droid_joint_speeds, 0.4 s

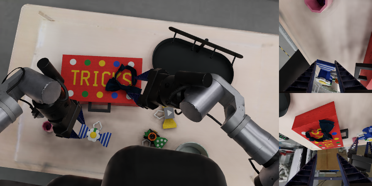R joints -37 -32 48 -96 -58 50 61, 350 55 167, 15 60 -78, -97 24 0, 51. L joints -21 49 -39 -87 75 77 -16, 199 217 69, -32 -28 -91, 95 -16 -28, 47. Camera 137 10 1222, 18 2 -98, 14 -99 0

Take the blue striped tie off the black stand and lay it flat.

[0.03, 0.06, 0.03, 0.13, 0.02, -0.10, -0.07, 0.51, -0.01, -0.07, -0.03, 0.14, -0.02, -0.06, 0.09, 0.98]
